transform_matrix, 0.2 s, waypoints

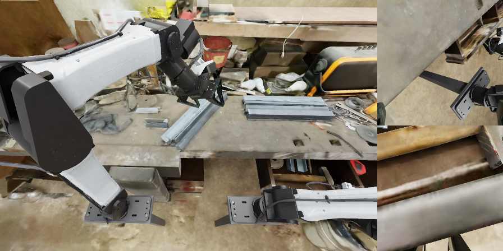R 38 -550 -114, 47 -15 -87, -29 -96 1, 22. L 271 -53 218, -6 -63 -78, -48 -66 57, 98. Camera -62 3 561, 58 1 -81, 1 -100 0
right matrix: 0.832 -0.292 0.472 0.038 -0.251 -0.956 -0.150 -0.550 0.495 0.006 -0.869 -0.114; gripper: 0.022
left matrix: 0.875 -0.481 -0.058 0.271 -0.407 -0.665 -0.626 -0.053 0.263 0.571 -0.777 0.218; gripper: 0.098

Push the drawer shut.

right matrix: 0.738 -0.245 0.629 0.105 -0.184 -0.970 -0.161 -0.557 0.650 0.003 -0.760 -0.098
left matrix: 0.876 -0.480 -0.057 0.271 -0.406 -0.667 -0.625 -0.053 0.262 0.570 -0.779 0.218
